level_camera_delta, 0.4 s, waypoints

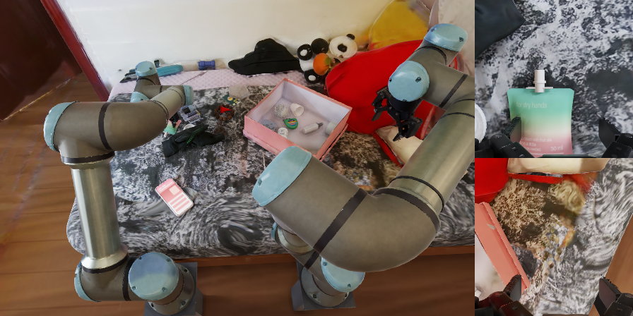R 437 664 553, -1 100 0, 41 0 -91, 88. L -363 965 861, 0 100 -1, -96 0 28, 88. Camera 980, -2 82 57, 100 3 0

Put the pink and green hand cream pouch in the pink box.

R500500500500500500500 L512484496500500500500
